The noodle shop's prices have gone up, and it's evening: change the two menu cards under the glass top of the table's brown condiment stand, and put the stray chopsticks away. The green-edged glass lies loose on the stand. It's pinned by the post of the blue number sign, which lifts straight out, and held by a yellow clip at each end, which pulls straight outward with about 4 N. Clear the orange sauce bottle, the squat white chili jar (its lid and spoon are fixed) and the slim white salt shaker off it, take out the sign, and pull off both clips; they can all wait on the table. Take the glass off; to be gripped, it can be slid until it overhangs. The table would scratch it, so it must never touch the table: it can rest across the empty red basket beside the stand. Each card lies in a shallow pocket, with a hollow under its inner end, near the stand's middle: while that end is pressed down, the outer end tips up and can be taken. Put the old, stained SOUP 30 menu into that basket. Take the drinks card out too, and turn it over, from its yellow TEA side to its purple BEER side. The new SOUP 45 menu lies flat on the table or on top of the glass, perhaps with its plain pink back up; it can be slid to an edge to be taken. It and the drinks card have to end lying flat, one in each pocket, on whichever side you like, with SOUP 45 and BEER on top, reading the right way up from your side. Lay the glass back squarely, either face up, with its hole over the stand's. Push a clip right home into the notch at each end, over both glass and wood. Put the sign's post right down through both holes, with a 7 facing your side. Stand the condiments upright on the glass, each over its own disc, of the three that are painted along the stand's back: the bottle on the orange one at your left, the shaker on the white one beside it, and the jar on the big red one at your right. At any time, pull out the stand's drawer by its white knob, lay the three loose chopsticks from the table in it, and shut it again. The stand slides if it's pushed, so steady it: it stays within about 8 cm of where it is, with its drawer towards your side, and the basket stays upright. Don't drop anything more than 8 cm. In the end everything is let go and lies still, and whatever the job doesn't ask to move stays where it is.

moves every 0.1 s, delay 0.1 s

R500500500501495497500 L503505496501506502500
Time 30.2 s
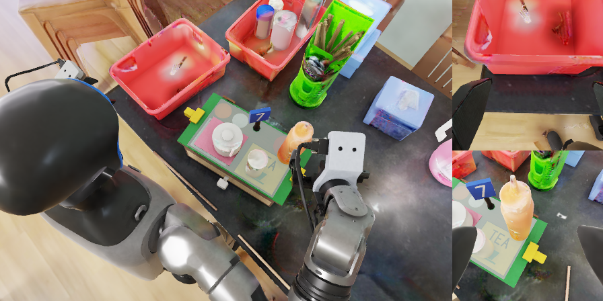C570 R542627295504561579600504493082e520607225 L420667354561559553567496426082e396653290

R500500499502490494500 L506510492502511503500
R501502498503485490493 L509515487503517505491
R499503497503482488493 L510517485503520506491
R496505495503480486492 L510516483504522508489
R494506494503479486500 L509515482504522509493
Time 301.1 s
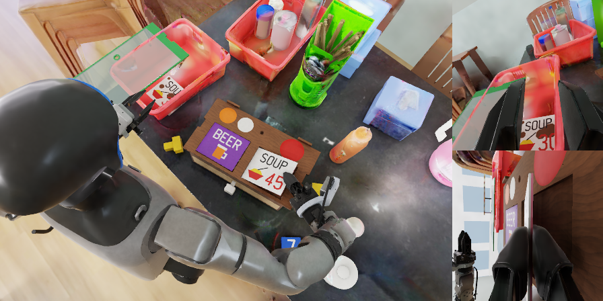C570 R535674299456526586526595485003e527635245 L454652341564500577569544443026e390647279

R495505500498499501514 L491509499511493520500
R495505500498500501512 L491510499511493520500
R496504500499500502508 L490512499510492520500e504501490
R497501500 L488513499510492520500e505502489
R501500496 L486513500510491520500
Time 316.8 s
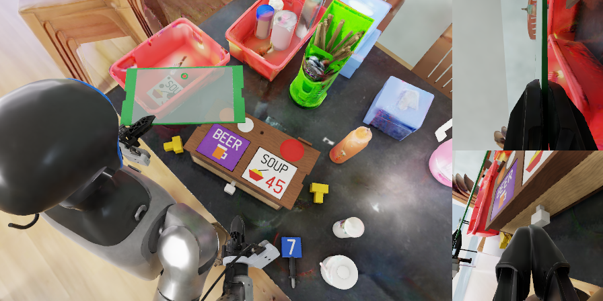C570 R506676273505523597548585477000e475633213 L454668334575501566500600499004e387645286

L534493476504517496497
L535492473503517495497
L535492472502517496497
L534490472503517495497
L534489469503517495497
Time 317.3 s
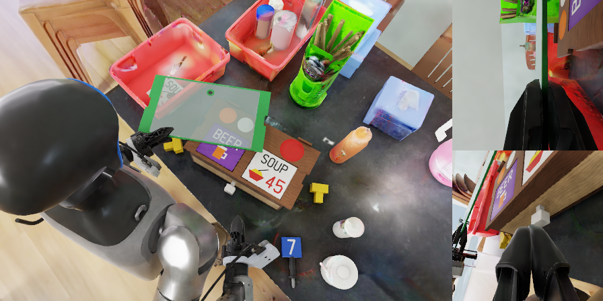C570 R506676273505523597548585477000e475633213 L467669325588501548500600499004e390648289

L534489468502516495497
L531488471502515495497
L527488473502514495497
L522488476502511495497
L520487478502510494497
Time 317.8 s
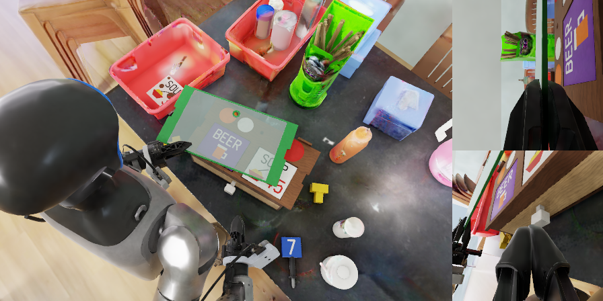C570 R506676273505523597548585477000e475633213 L479669315595502531499600499004e395652291

L516486482502508494497
L514487485502507494497
L513487487502506494497
L512486487502506493497
L511486487502506494497
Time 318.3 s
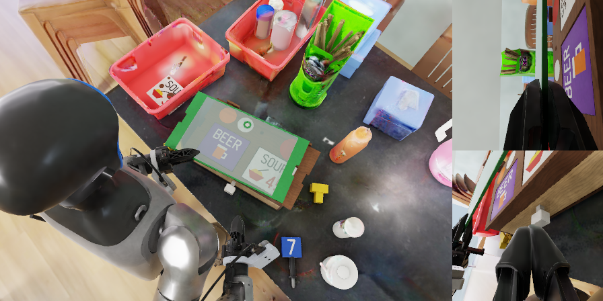C570 R506677273505523597548585477000e475633213 L483668310597502523499600499004e398654292

L511486488501505494497
L511485488501505493497
L511485489502505493497
L508486491502505493497
L506487492502504493497
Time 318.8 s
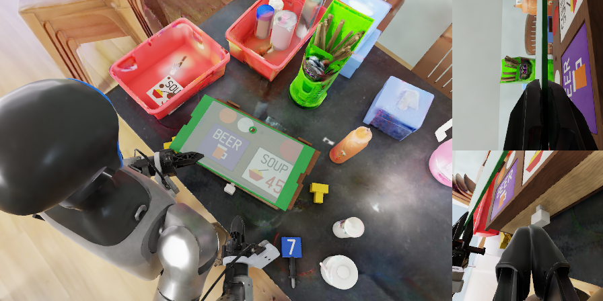C570 R506677273505523597548585477000e475633213 L486668308598502519498600499004e399655292

L505487493501503493497
L505486494501502493497
L505485494502502493497
L505485495502502493497
L504485494501503493497
L504485494501503493497
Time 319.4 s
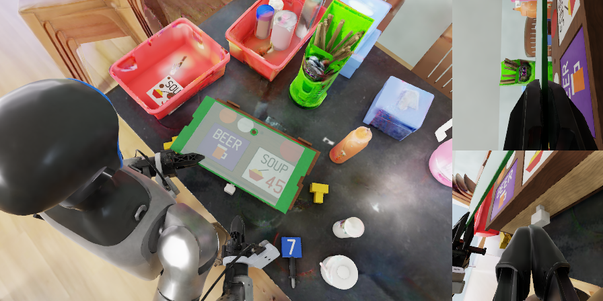C570 R506677273505523597548585477000e475633213 L486668307598502518498600499004e399655292

L504485495501502493497
L505485495501502493497
L505485495501502493497
L504485495501502493497
L505485495501502492497
L505485495501502492497
L504485495501502493497
L504485495501502493497
L504485495501502493497
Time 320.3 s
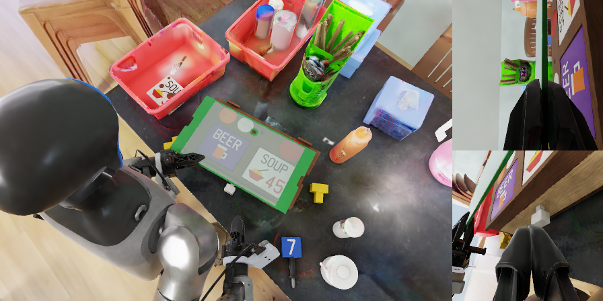C570 R506677273505523597548585477000e475633213 L486668307598502518498600499004e400655292

L504486495501502493497
L504486495501502493497
L505492493501503492497
L506498491502504492497
L507503490502504492497
L508504488502504492497
L508503489502504492497
L507503491502504493497
